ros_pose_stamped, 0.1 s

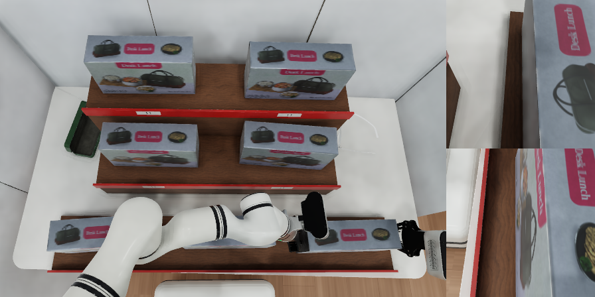R 233 -477 94, 18 31 -93, 98 3 20, 23. L 232 -214 92, -4 -43 -90, -100 -3 6, 24. Camera 161 13 955, 35 -3 -94, 0 -100 3
right_pose: {position: {x: 0.2326, y: -0.4768, z: 0.0939}, orientation: {x: -0.673, y: -0.716, z: -0.181, w: 0.041}}
right_gripper: {position: 0.0228}
left_pose: {position: {x: 0.2320, y: -0.2136, z: 0.0918}, orientation: {x: 0.704, y: -0.674, z: 0.139, w: 0.175}}
left_gripper: {position: 0.0235}

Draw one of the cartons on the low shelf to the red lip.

right_pose: {position: {x: 0.2329, y: -0.4619, z: 0.0949}, orientation: {x: -0.666, y: -0.719, z: -0.194, w: 0.050}}
right_gripper: {position: 0.0235}
left_pose: {position: {x: 0.2261, y: -0.2266, z: 0.0966}, orientation: {x: 0.701, y: -0.671, z: 0.146, w: 0.190}}
left_gripper: {position: 0.0234}
